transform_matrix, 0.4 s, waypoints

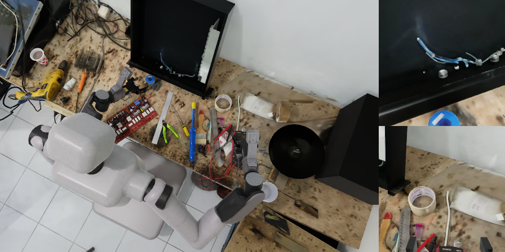R 365 -428 295, 76 32 -56, 39 -92 1, 70. L 451 143 69, 75 -26 -61, -33 -94 0, 64. Camera 18 -335 1482, 23 11 -97, 42 -91 0
right matrix: 0.513 0.390 0.764 0.365 0.227 -0.921 0.317 -0.428 0.828 0.011 -0.561 0.295; gripper: 0.070
left matrix: 0.573 -0.333 0.749 0.451 -0.206 -0.943 -0.262 0.143 0.794 -0.004 -0.608 0.069; gripper: 0.064

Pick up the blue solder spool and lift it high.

left matrix: 0.571 -0.333 0.751 0.503 -0.201 -0.943 -0.265 0.125 0.796 0.000 -0.605 0.032
